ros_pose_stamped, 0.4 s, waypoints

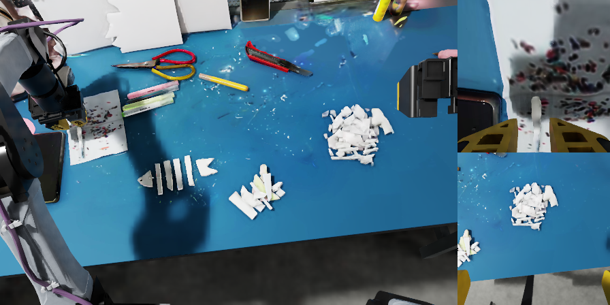R 277 -273 316, 47 2 -89, 1 -100 -2, 93. L 401 367 42, 0 0 -100, 27 -96 0, 19. Camera 0 -5 719, 44 4 -90, 2 -100 -3
right_pose: {position: {x: 0.2766, y: -0.2725, z: 0.3162}, orientation: {x: -0.971, y: -0.002, z: -0.240, w: 0.010}}
right_gripper: {position: 0.0930}
left_pose: {position: {x: 0.4014, y: 0.3674, z: 0.0415}, orientation: {x: -0.991, y: -0.136, z: 0.002, w: 0.002}}
left_gripper: {position: 0.0188}

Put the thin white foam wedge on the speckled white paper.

right_pose: {position: {x: 0.2766, y: -0.2725, z: 0.3163}, orientation: {x: -0.971, y: -0.002, z: -0.240, w: 0.010}}
left_pose: {position: {x: 0.3994, y: 0.3718, z: 0.0880}, orientation: {x: -0.989, y: -0.144, z: 0.010, w: 0.000}}
left_gripper: {position: 0.0190}
